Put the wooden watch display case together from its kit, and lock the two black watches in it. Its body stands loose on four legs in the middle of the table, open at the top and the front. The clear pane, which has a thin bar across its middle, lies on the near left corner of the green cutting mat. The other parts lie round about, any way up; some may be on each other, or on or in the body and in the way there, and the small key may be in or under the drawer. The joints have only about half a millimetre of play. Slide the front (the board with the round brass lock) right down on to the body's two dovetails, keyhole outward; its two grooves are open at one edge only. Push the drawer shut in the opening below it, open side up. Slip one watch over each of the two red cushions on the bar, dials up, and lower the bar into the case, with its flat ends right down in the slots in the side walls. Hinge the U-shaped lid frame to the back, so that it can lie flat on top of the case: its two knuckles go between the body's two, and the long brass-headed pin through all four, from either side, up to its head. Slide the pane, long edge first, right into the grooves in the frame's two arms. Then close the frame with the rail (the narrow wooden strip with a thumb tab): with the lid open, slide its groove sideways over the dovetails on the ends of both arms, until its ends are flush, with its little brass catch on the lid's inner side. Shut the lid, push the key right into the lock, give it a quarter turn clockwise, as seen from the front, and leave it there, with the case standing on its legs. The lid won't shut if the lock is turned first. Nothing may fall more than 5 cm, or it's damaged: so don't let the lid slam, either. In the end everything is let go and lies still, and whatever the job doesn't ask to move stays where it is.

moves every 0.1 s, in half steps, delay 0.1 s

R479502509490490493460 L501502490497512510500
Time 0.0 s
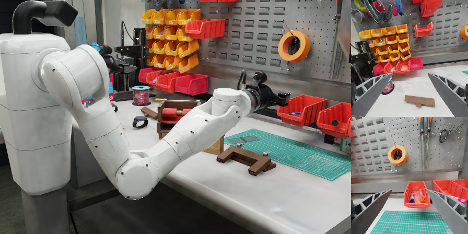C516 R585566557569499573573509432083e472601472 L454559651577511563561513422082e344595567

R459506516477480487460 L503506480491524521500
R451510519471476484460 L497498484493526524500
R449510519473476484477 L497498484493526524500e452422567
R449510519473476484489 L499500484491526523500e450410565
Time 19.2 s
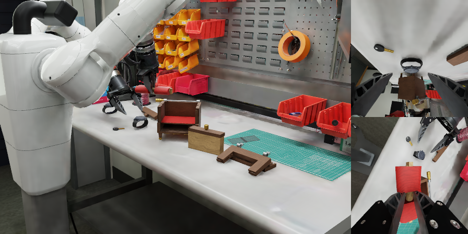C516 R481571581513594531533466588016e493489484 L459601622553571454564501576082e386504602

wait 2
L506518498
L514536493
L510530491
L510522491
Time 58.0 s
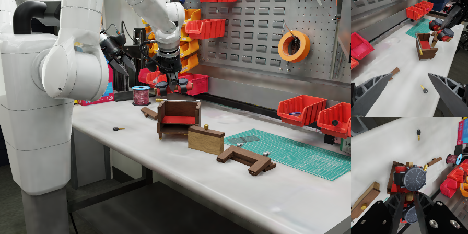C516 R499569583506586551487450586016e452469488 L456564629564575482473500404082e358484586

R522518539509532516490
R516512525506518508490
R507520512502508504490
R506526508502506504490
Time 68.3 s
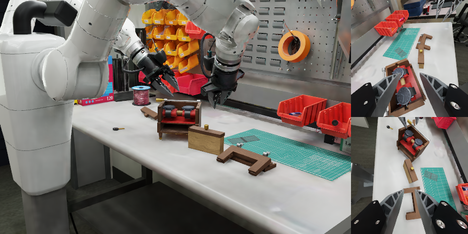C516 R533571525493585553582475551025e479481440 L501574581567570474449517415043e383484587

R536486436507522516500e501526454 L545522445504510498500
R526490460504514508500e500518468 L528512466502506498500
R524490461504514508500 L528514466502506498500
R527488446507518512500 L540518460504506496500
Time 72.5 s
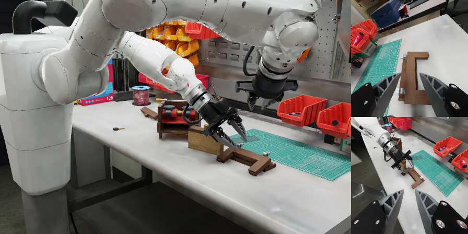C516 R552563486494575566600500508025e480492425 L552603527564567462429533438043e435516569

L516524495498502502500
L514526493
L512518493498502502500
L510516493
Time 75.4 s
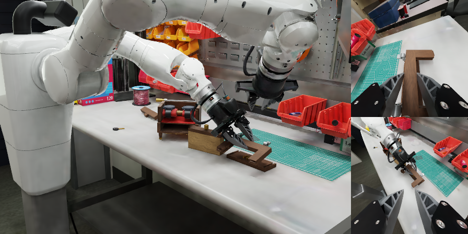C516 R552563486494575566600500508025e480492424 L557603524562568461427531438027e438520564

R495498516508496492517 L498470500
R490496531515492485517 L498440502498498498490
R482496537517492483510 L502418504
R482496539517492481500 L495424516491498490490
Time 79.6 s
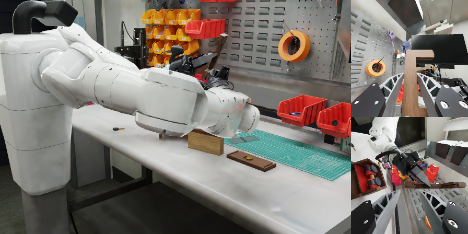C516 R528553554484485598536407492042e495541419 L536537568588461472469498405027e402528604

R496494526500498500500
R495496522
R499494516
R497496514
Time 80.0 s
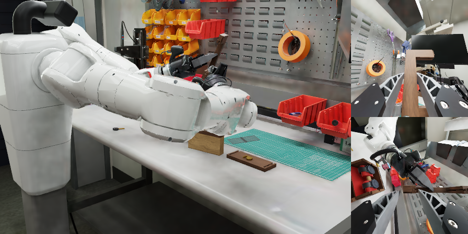C516 R527552559483485597536407492042e497544421 L536537568588461472469498405027e402528604

R497496514
R497498516
R497496514
R498498508
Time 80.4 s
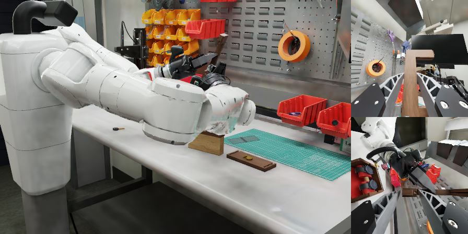C516 R526552562483485597536407492042e498546423 L536537568588461472469498405027e402528604

hold
hold
hold
hold
R500500502500500502460
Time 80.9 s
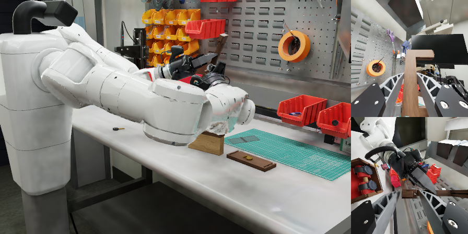C516 R526552562483485597536407492042e498546423 L536537568588461472469498405027e402528604

R500500500500500502460
R500500500500500500472
R500500500500500500473
R500500500500500500473
R500500500500500500473
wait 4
L500500500500500500514
L500500500500500500510
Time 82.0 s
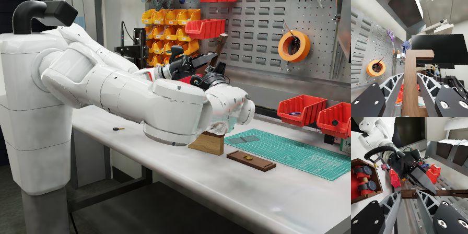C516 R526551563483485597536407492027e498546423 L536537568588461472469498405027e402528604

L500500500500500500507
hold
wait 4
L482508505
L465516512
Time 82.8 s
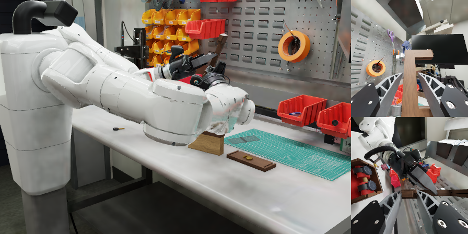C516 R526551563483485597536407492027e498546423 L535537568587461472469499405037e402528604

L461522516
L469518512
L475514510
L484508507
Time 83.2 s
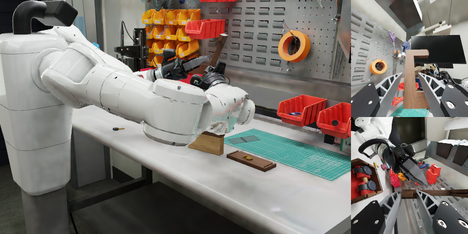C516 R526551563483485597536407492027e498546423 L528540570587461472469498405037e396528606

L486508505e484512507
L486506503e482514507
L488508509
L488506505
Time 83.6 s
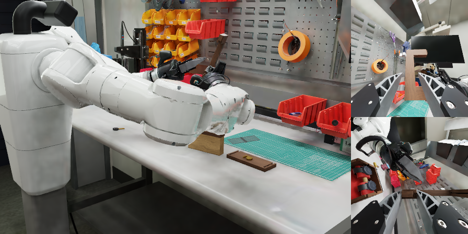C516 R526551563483485597536407492027e498546423 L525542571588461472469499405036e393529607

L486506505
L486508505
L490508505
L496504502
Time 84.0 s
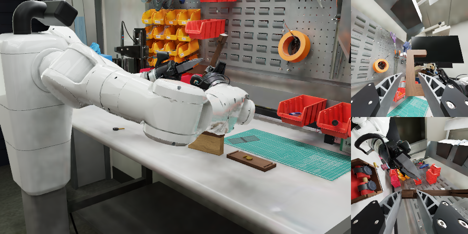C516 R526551563483485597536407492027e498546423 L523542572588461472469499405036e392530608

hold
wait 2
R498506506497498488490 L479518517505498512500
R497512510495498476490 L458532533509496521500
R499506512495498476490 L456526535509494519500
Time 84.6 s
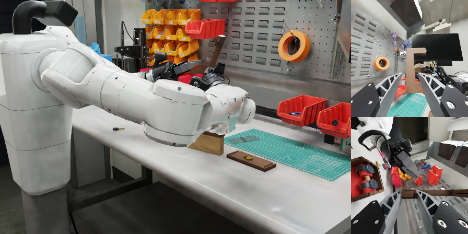C516 R526553563481488598531405494027e498547424 L520545574590466472470499405036e387528608

R499504512497500476490 L456526529509494521500
R499506514496500474490 L452532531512494525500
R497504512497498478490 L456526533511496521500
R499504512495498476490 L456526531511496519500
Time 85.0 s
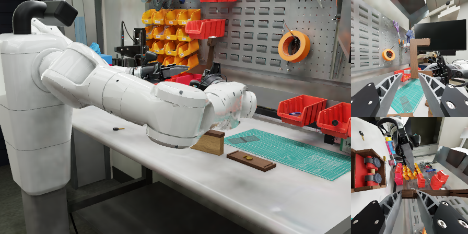C516 R525556566479496598512401499027e499548426 L510552582595486474474502403036e371522609

R499508512494498472490 L452532535511494523500
R499504512497498476490 L458528531509494521500
R499502512497498478490 L458522531511494519500
R499506514496498474490 L452530535511494523500
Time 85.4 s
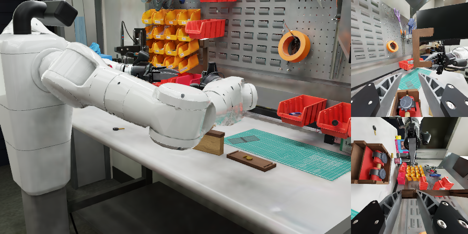C516 R524558568477504597496400503027e500549427 L502558588597501477477505403036e360519607

R499504514497500476490 L458524535509494519500
R499504514497500476490 L458524533511496519500
R495506514494498472490 L452530535511494523500
R495504512497498476490 L458524535509494521500
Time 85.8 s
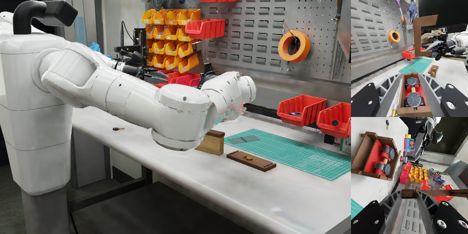C516 R524562571478513597474404508027e501551429 L491566596596521483480509402036e347519604

R495502512497498476490e503516510 L458522531511494519500
R495506514494498474490e503518512 L452528537513494523500
R495506512497498478490 L458524533509494519500
R495508512497496478490 L458522535509494519500
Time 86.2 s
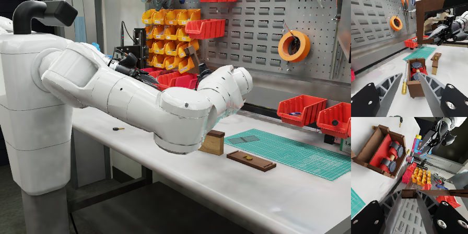C516 R523564573480521596458410511027e502553431 L482572603592537489482514403036e338522600

R495508514494496474490 L452530535511494523500
R495504512495498476490 L458524533511494519500
R493508514494498472490 L481508515504498508500
R493514518494498466490 L496500504
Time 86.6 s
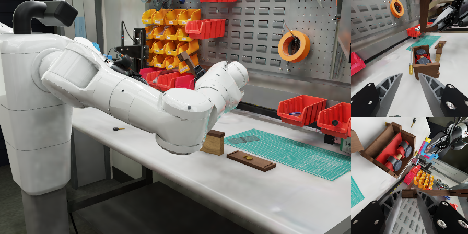C516 R523566575483528595444419514027e503554433 L475577608587549494483518403036e334525598

R491512521494496466490
R491512519492496464490
R491514519492496464490
R489514521494496464490
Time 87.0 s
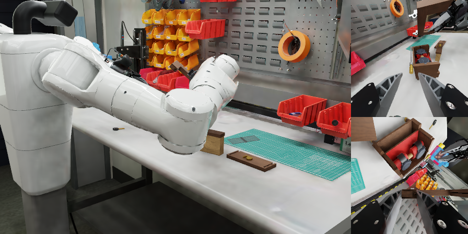C516 R523569579490537592424437517027e504555436 L475577609587549494483517403036e333525598

R489514521492496464490
R489512521492496464490
R489512521492496462490
R489516519492496464490e503516522
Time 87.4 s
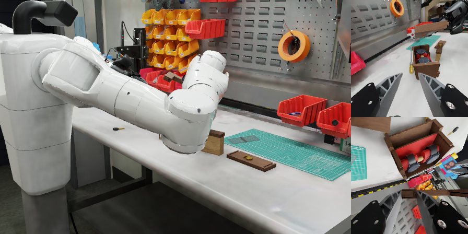C516 R522573583501545589409464519027e505556440 L475577609587549494483517403036e333525598

R489514517494496468490e503516522
R491510515494496474490
R493512512495498478490
R493508512495498478490
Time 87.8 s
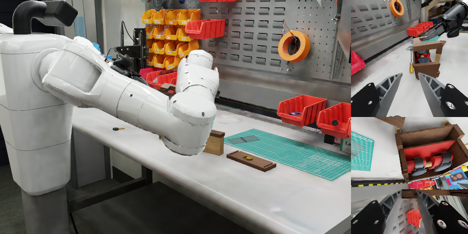C516 R521576586508548587403482518027e506558443 L475577609587549494483517403036e333525598

R493508512495498478490
R493508512497496478490
R493508510497496484490
R494502504498498494490
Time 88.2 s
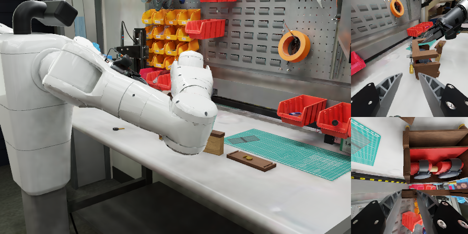C516 R520579588514550586401499517027e507559446 L475577609587549494483517403036e333525598

R496498502
hold
hold
hold
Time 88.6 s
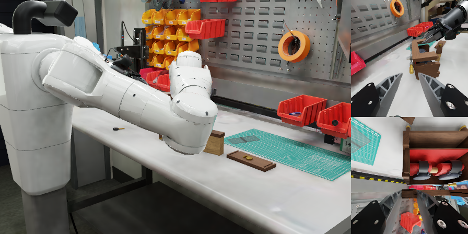C516 R520578588514550586401500517027e507559446 L475577609587549494483517403036e334524598

L514514497
L526530496
L518528497
L516524497
L520520499
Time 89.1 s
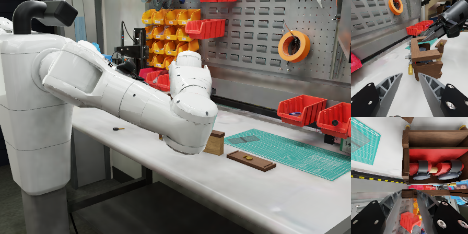C516 R520578588514550586401500517027e507559447 L478581608587549494483517403036e339520600

L518522497
L516518499
L516512499
L514510499
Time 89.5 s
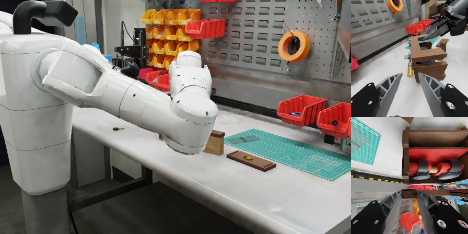C516 R520578588514550586401500517027e507559447 L482585608587549494483517403036e345517602

L508506500
L508504500
L512504499
L514506499
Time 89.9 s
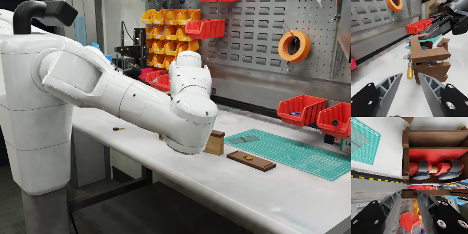C516 R520578588514550586401500517027e507559447 L484586608587549494483517403036e347516603

L508506500
L504502500
hold
hold
